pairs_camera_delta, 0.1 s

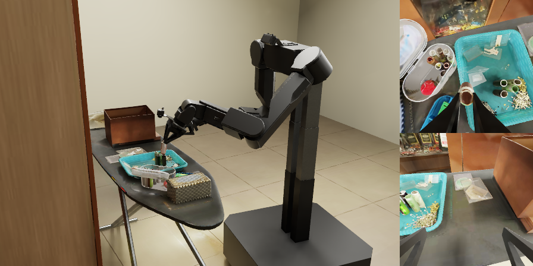R -113 -16 2132, -88 44 -16, -32 -31 90, 99. L -142 32 1835, -58 80 16, -24 -35 90, 16. Camera 823, 0 -94 -34

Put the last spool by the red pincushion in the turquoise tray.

L: position x=+7 y=-8 z=+39 rotation rx=+0.1 ry=+5.1 rz=+1.8 grip=-5
